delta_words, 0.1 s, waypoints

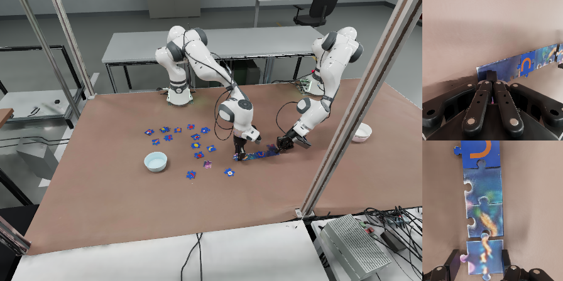R 153 971 918, 0 100 0, 19 0 -98, 54. L 377 971 958, -56 82 -8, -82 -57 -12, 0. Camera 987, 0 68 73, 100 0 0

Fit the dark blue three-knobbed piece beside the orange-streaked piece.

R right 1 down 2 near 1 tipaway 0 close 12 L left 1 down 6 tipaway 1 close 1
